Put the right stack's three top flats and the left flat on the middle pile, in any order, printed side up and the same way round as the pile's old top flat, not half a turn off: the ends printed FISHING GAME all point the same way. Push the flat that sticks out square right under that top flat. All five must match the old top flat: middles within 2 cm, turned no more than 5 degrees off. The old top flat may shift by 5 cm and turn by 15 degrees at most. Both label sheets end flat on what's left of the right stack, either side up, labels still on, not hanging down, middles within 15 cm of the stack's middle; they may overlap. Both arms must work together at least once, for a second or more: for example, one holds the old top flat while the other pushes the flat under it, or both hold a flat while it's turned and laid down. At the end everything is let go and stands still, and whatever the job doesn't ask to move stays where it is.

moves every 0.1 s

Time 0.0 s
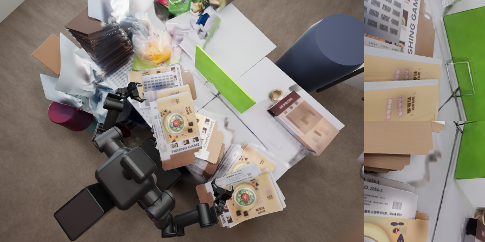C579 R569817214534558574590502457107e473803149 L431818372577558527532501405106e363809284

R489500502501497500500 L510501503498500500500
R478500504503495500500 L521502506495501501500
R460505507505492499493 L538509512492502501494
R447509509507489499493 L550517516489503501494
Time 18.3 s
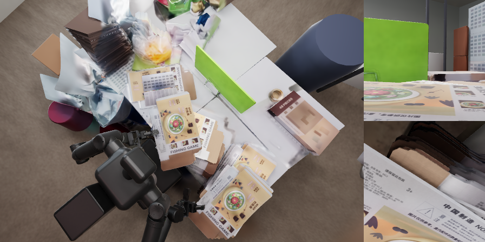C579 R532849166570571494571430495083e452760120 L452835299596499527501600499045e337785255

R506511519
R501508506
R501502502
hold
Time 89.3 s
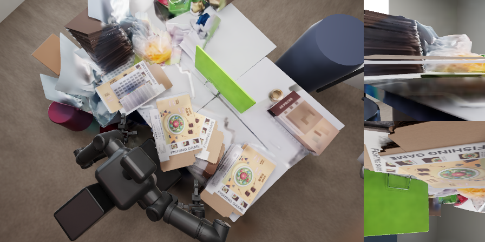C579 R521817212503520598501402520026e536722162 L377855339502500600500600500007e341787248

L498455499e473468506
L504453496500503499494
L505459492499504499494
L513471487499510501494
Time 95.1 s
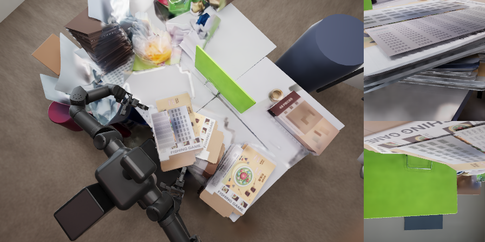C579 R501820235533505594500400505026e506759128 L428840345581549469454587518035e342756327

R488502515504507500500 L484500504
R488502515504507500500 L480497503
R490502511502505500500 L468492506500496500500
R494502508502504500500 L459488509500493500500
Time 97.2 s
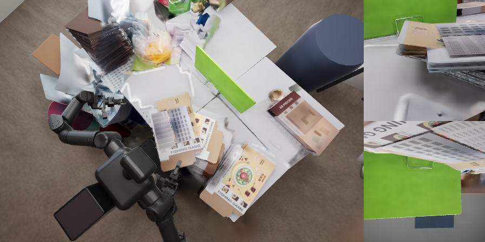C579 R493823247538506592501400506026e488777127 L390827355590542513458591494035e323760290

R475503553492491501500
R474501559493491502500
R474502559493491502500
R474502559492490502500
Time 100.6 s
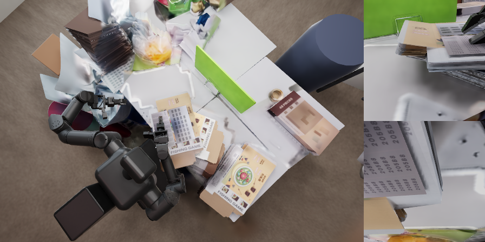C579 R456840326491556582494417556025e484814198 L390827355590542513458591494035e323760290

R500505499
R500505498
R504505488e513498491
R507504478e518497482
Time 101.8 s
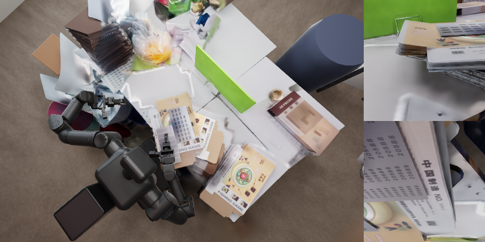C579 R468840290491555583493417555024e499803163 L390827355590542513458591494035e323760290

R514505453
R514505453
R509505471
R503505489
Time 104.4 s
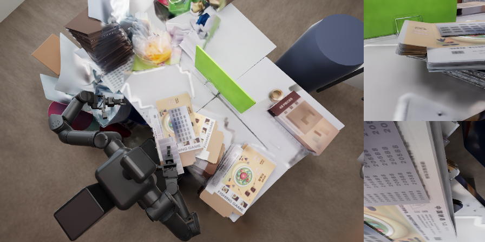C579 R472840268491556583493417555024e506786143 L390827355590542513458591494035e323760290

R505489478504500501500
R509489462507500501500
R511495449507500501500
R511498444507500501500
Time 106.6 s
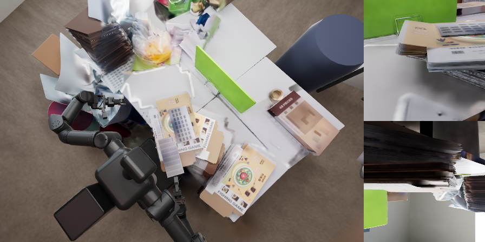C579 R485845216489505599500400505036e511763132 L390827355590542513458591494035e323760290

R498498528502501500490
R498497525501500500481
R499497520501500500486
R499498511501500500482
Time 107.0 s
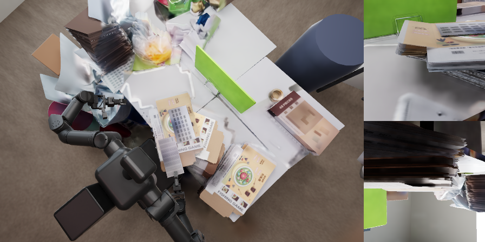C579 R485844224489504599499400504015e510767133 L390827355590542513458591494035e323760290

R499498505501500500488
R500499501501500500488
R500499501501500500495
hold
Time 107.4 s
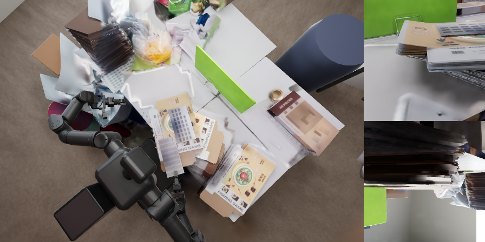C579 R485844225489503599499400503002e510767133 L390827355590542513458591494035e323760290

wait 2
R500498500
R500495500
R500486500
R500479500
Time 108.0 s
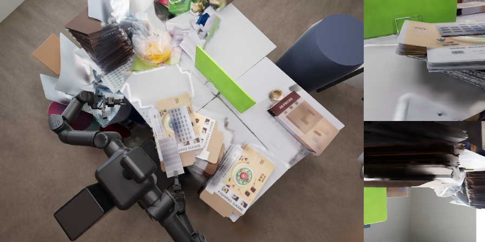C579 R485842225489503599499400503002e511765133 L390827355590542513458591494035e323760290

R499480500
R499484499
R499492499
R499497499
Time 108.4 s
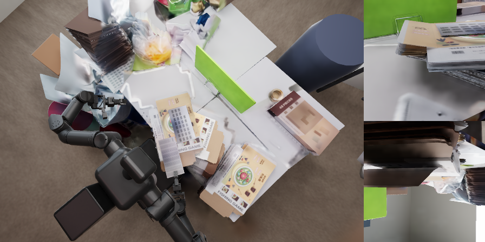C579 R485835225489503599499400503002e513760133 L390827355590542513458591494035e323760290

hold
hold
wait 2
R502494499
R504488498
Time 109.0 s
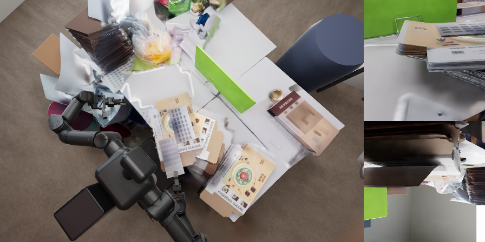C579 R486834225489503599499400503002e514757133 L390827355590542513458591494035e323760290

R509477496499502500498
R513467494499503500498
R514460492499502500498
R516458492499502500498
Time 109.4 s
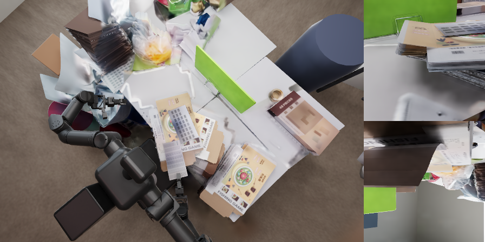C579 R492820222494504600499400504002e520742136 L390827355590542513458591494035e323760290

R519458494499503500498
R522460495499503500498
R528464498499505500498
R534467500499507500498
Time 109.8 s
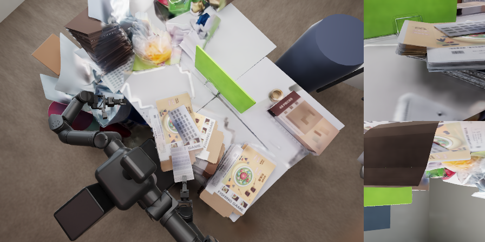C579 R503804220501506600501400506002e524722143 L390827355590542513458591494035e323760290

R541472503499509500498e500460519
R547476506499511499498e496465515
R551479509499512499498
R554480510500512499498
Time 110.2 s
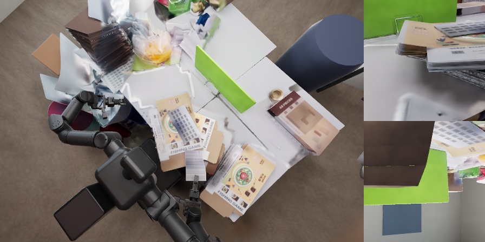C579 R523796222519509598504400509002e522708148 L390827355590542513458591494035e323760290

R556482511500512499498
R558484511499512498498
R558485511499512498498
R559487511499512499498
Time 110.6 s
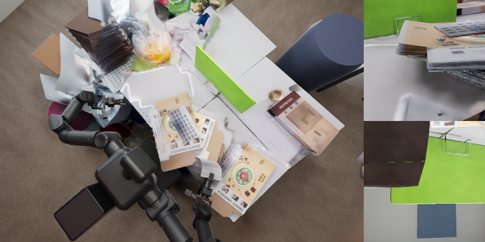C579 R547791226538512592506401511002e519704148 L390827355590542513458591494035e323760290

R558491511500512499498
R558494512500511499498
R557498512499511500498
R558498512499511499498
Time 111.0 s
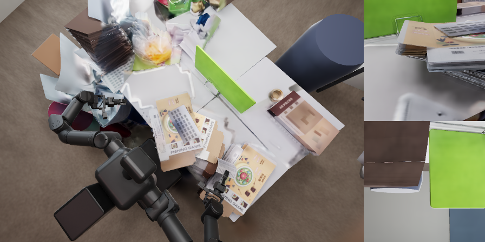C579 R571791230554515583509401513002e520709145 L390827355590542513458591494035e323760290

R558500511500512499498
R558501511500512500498
R553502511500511500498
R549501509500510500498
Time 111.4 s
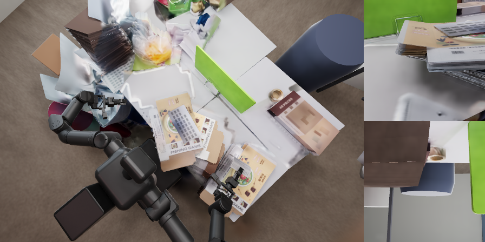C579 R594793234567518572512402513002e524721143 L390827355590542513458591494035e323760290

R535500507500507500498
R524498505500505499498
R512499502
R504499500
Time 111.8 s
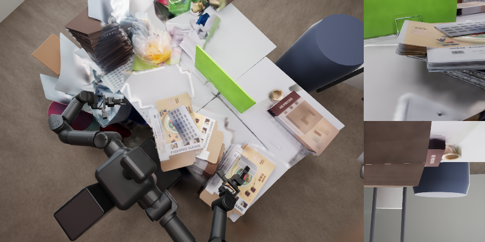C579 R602793235571518568513402513002e525729142 L390827355590542513458591494035e323760290

hold
hold
hold
hold
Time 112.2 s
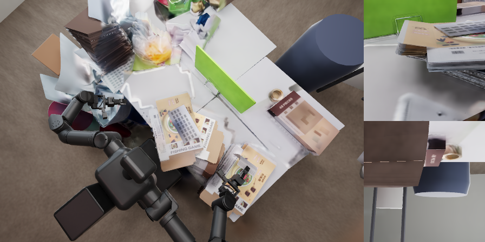C579 R602793235571518568512402513002e525729142 L390827355590542513458591494035e323760290

hold
hold
hold
hold
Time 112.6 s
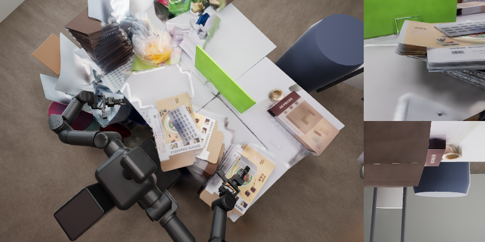C579 R603793235571518568512402513002e525729142 L390827355590542513458591494035e323760290

hold
hold
hold
hold
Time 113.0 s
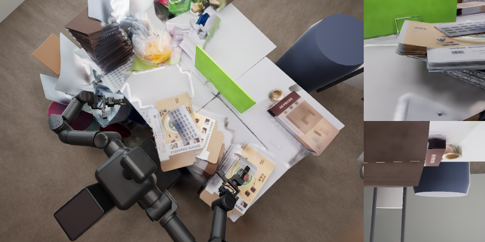C579 R603793235571518568512402513002e525729142 L390827355590542513458591494035e323760290

hold
hold
hold
hold
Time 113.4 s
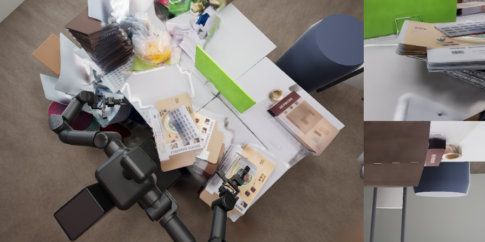C579 R603793235571518568512402513002e525729142 L390827355590542513458591494035e323760290

hold
hold
hold
hold
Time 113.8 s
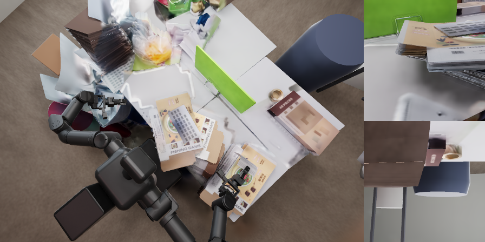C579 R603793235571518568512402513002e525729142 L390827355590542513458591494035e323760290

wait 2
R499505498
R497510495
R492521488
R489528483499500502498
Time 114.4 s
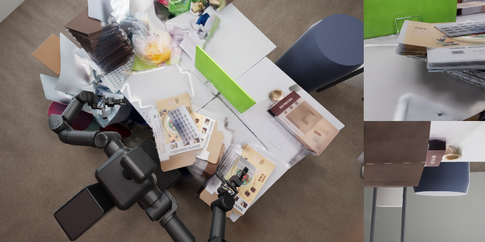C579 R601798232571517568512401512002e525730141 L390827355590542513458591494035e323760290

R484533477498500503498
R481532473497500503498
R479534471497500503498
R478534471497500503498
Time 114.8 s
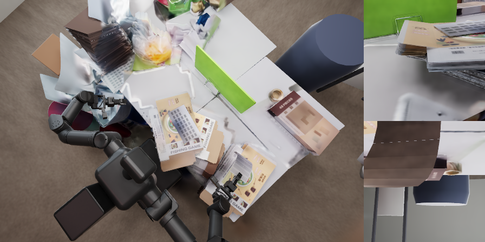C579 R593810222570520568515402514002e525730141 L390827355590542513458591494035e323760290

R478535470496500504498
R480534470497500504498
R481535471497500503498
R480537472497500503498
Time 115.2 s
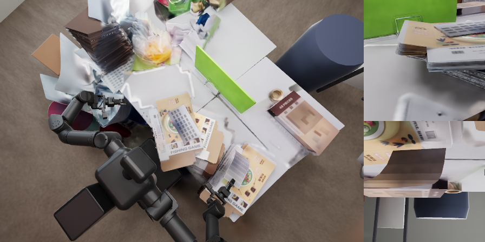C579 R585823211569525568518403517002e524733140 L390827355590542513458591494035e323760290

R480538473498500502498
R481538473498501502498
R482539474498501503498
R482538475498500502498
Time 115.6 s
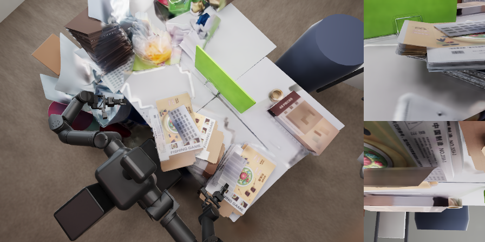C579 R578838201568528567520404519002e523742138 L390827355590542513458591494035e323760290

R484536476498501502498
R485534477498501502498
R487529481
R488527483
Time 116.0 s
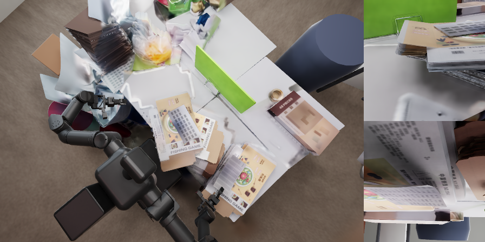C579 R572851193568530567522405521002e519751135 L390827355590542513458591494035e323760290

R493519489497500503514
R496512493495500505509
R501503499491500509523
R501500502487500513517
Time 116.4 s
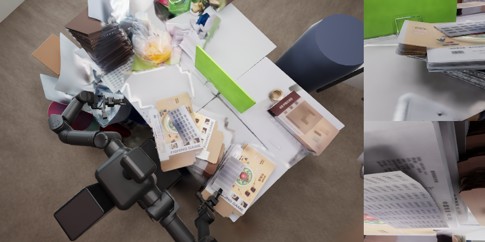C579 R571856190564544562532410531019e520749136 L390827355590542513458591494035e323760290

R497496499490499510516
R490498492494500507508
R483501485497500504500
R479502481
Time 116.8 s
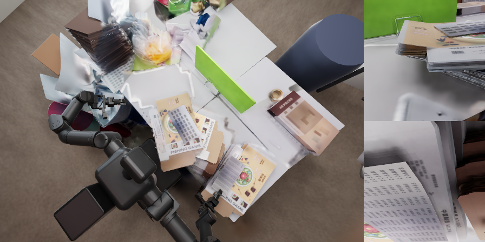C579 R567854187560553559538415537031e522741137 L390827355590542513458591494035e323760290

R482503483
R487502488
R493500494
R496501498
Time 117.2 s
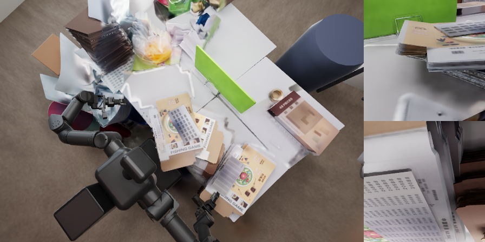C579 R563855183560554559539416537031e523740138 L390827355590542513458591494035e323760290

hold
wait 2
R496493500
R493485501
R488473505
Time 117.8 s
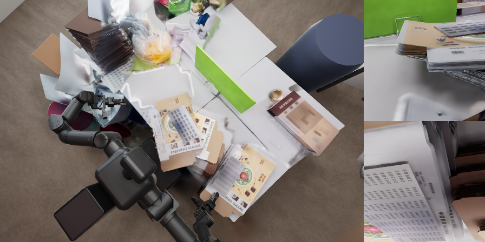C579 R561850183560554559539416537031e524735139 L390827355590542513458591494035e323760290

R483465508
R477466521501496499500
R473470531501493499500
R469473543502491499500
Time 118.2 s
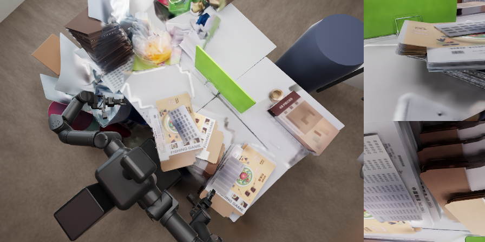C579 R551837193557553563535415539031e526724144 L390827355590542513458591494035e323760290

R467475552503489498500
R465478557503488498495
R466479557503488498495
R467483558503489499495
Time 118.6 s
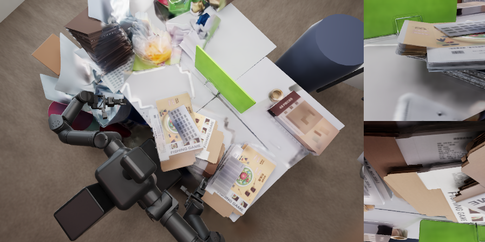C579 R537829216547549573525413542027e526724145 L390827355590542513458591494035e323760290

R469486559502490500500
R471490561501491501500
R473494563500493501500
R475497564500494501500
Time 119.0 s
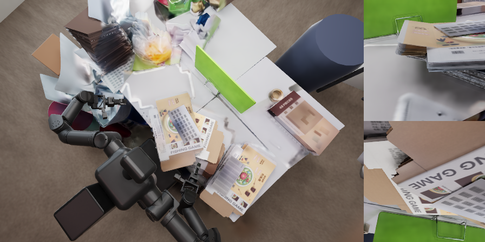C579 R525826241536551578519414547025e523743141 L390827355590542513458591494035e323760290

R477499563501495502500
R481502563500496501500e437613489
R482500569500496500500e451606519
R481498571500495501500
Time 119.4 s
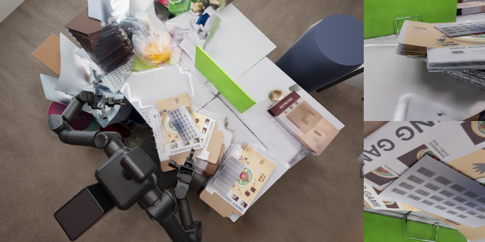C579 R515828266528554579517416551025e504782139 L390827355590542513458591494035e323760290

R480497569500494501500
R480498568500493500500
R478499567500493500500
R479499567500493500500
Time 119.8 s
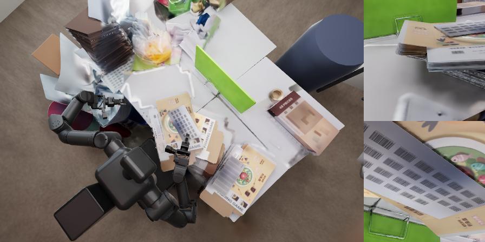C579 R506829293520555581513417554025e500803163 L390827355590542513458591494035e323760290

R478500567499493500500
R480501565499494500500
R479501563499494500500
R483506553499495500500
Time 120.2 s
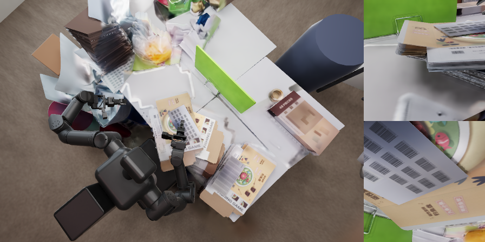C579 R497830319512557581509418556025e498810189 L390827355590542513458591494035e323760290

R486510545499497500500
R490516535
R491517530
R495516521
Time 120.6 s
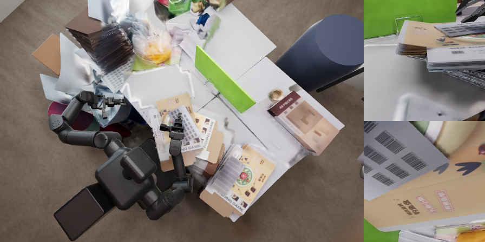C579 R493836333511558581508418557025e495810202 L390827355590542513458591494035e323760290

R496511515
R498506508e505496508
R499501503e507497503
hold
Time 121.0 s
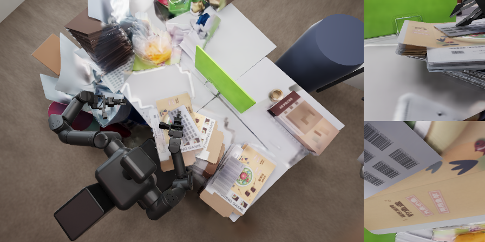C579 R492838336511558581508418557025e495809206 L390827355590542513458591494035e323760290

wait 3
R501503499
R501505499
R500506500
R499506500
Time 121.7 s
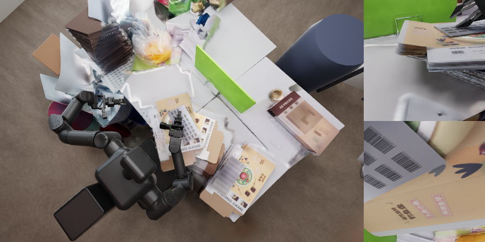C579 R493839336511558581508418557025e496809206 L390827355590542513458591494035e323760290

R499506500e509496501
R498505500e510496501
R500500500500500500500
hold
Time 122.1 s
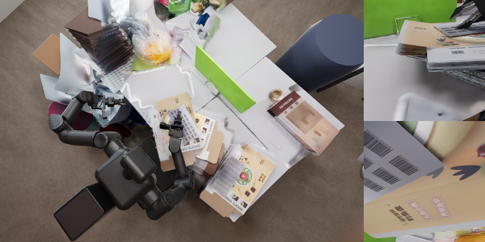C579 R492840336511557581508418557025e498808206 L390827355590542513458591494035e323760290

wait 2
R500503500
R500505500
R500505499
R500504498
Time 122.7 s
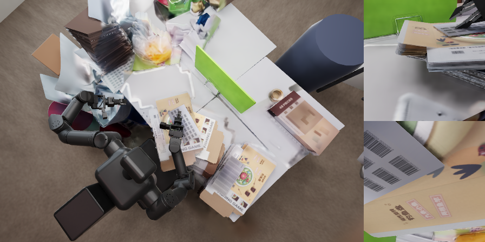C579 R492840336511557582508418556024e498808205 L390827355590542513458591494035e323760290

R497504485e507499488
R495504473e509500477
R491504458
R489504448
